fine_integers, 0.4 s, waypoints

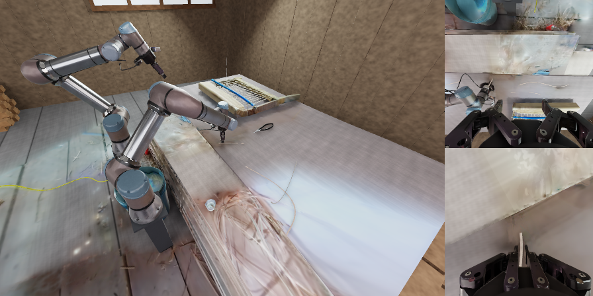R 661 56 50, 0 0 -100, 49 87 0, 16. L 380 344 522, 47 2 -88, 0 100 2, 88. Camera 60 -872 919, 41 64 -65, 84 -54 0
66147,5566,4964,-7863,-30384,-47,1569,38033,34390,52164,107,26572,246,8759

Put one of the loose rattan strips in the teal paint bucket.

66052,5621,2994,-7856,-30368,-32,1543,38034,34390,52168,107,26571,246,8760
